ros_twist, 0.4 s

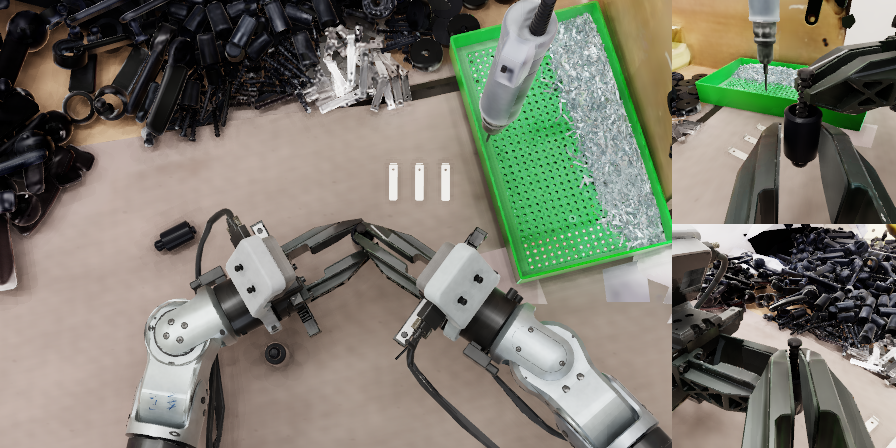R 301 33 106, 54 84 -5, 84 -54 -1, 5. L 304 42 80, 53 -85 -1, -85 -53 3, 19. Camera 142 8 852, 22 7 -97, 6 -100 -6

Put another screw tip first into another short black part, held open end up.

right_twist: {linear: {x: -0.001, y: 0.001, z: -0.005}, angular: {x: 0.00, y: 0.00, z: 0.00}}
right_gripper: {position: 0.000}
left_twist: {linear: {x: 0.000, y: 0.000, z: 0.000}, angular: {x: 0.00, y: 0.00, z: 0.00}}
left_gripper: {position: 0.000}
